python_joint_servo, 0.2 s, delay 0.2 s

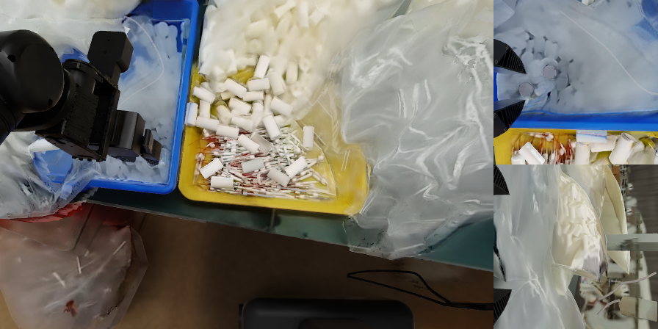R joints 9 -12 -57 -140 -3 55 77, 364 -437 246, 89 37 -27, 38 -92 -1, 94. L joints 45 109 30 -96 126 67 16, 349 413 69, -2 -14 -99, -11 -98 14, 30. Camera 175 241 780, 22 0 -97, 2 -100 1
right.servo_j([0.159, -0.206, -0.992, -2.440, -0.061, 0.968, 1.350])
right.gripper.move(0.094)
left.servo_j([0.777, 1.902, 0.527, -1.669, 2.196, 1.172, 0.280])
left.gripper.move(0.030)

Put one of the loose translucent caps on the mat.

left.servo_j([0.818, 1.913, 0.527, -1.678, 2.191, 1.127, 0.275])
left.gripper.move(0.028)
